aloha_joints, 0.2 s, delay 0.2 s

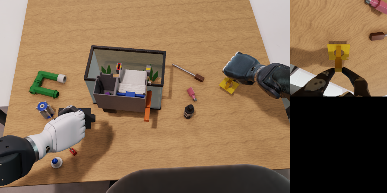R joints -95 -51 129 12 1 4 -7, 553 -276 117, 25 -24 -94, 70 71 1, 10, tips 11 99 172, 12 132 180, -3 97 122, -22 100 124, -41 101 123. L joints -63 76 -53 -43 57 -26 -33, 384 214 232, 75 19 -63, 6 -97 -22, 12, tips -10 101 173, -10 135 185, 4 98 123, 23 100 124, 41 103 123. Camera 109 34 886, 45 -2 -89, -5 -100 0
[-1.092, 1.325, -0.930, -0.758, 0.988, -0.449, -0.575, 0.13, -0.010, 0.101, 0.173, -0.010, 0.135, 0.185, 0.004, 0.098, 0.123, 0.023, 0.100, 0.124, 0.041, 0.103, 0.123, -1.664, -0.896, 2.258, 0.210, 0.017, 0.062, -0.119, 0.10, 0.011, 0.099, 0.172, 0.012, 0.132, 0.180, -0.003, 0.097, 0.122, -0.022, 0.100, 0.124, -0.041, 0.101, 0.123]

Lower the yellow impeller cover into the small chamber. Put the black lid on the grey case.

[-1.468, 1.122, -1.156, -0.641, 0.894, -0.453, -0.644, 0.00, -0.010, 0.101, 0.173, -0.010, 0.135, 0.185, 0.004, 0.098, 0.123, 0.023, 0.100, 0.124, 0.041, 0.103, 0.123, -1.664, -0.896, 2.258, 0.210, 0.017, 0.062, -0.119, 0.00, 0.011, 0.099, 0.172, 0.012, 0.132, 0.180, -0.003, 0.097, 0.122, -0.022, 0.100, 0.124, -0.041, 0.101, 0.123]
